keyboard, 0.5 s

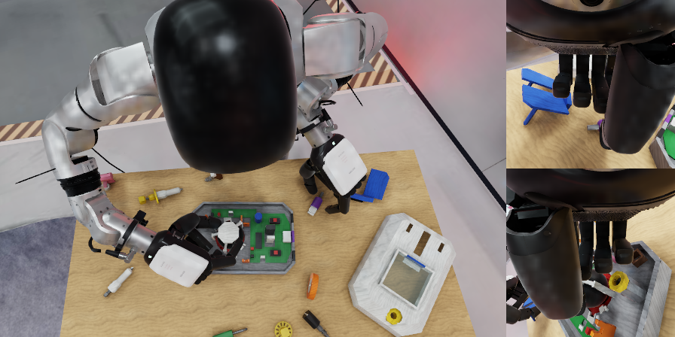R -56 660 135, 61 51 61, 70 1 -71, 44, tips 5 82 206, -10 178 199, -14 78 131, -32 80 122, -51 87 115. L 159 686 222, -41 85 -32, -62 0 79, 39, tips -56 -89 194, -71 -178 185, -50 -79 119, -66 -79 108, -83 -84 96. Camera 895, 0 92 40, 100 0 0

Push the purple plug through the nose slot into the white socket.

R> x24 L> a5 f10 s4 q5 z8
